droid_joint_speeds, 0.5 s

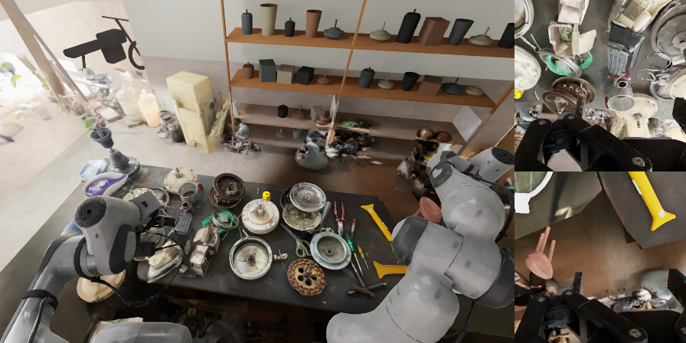R joints -30 16 -13 -97 16 129 -27, 562 -753 324, 33 -8 -94, 35 93 4, 88. L joints 1 -64 9 -161 5 125 7, 345 360 393, 47 -1 -88, 1 100 -1, 88. Camera -101 -4 1111, 71 2 -71, 3 -100 0

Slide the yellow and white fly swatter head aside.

[-0.30, 0.84, -0.03, 0.68, 0.16, 0.04, -0.19, 0.00, 0.00, 0.00, 0.00, 0.00, 0.00, 0.00, 0.00, 0.00]
